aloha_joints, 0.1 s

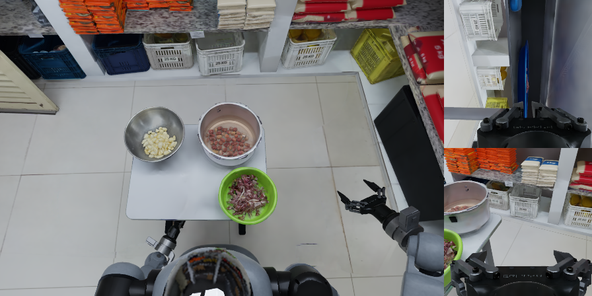R joints -142 48 112 121 55 -31 -49, 301 -471 410, 77 30 -57, 36 -93 0, 102. L joints 97 -69 -10 -73 -97 4 48, 324 119 22, 89 -46 -6, 5 -2 100, 14. Camera 57 -15 1344, 38 -2 -92, -2 -100 1
[1.684, -1.205, -0.169, -1.267, -1.689, 0.068, 0.836, 0.14, -2.480, 0.837, 1.950, 2.103, 0.958, -0.549, -0.860, 1.00]

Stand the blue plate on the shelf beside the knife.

[1.707, -1.201, -0.174, -1.275, -1.692, 0.060, 0.849, 0.53, -2.480, 0.837, 1.950, 2.103, 0.958, -0.549, -0.860, 1.00]
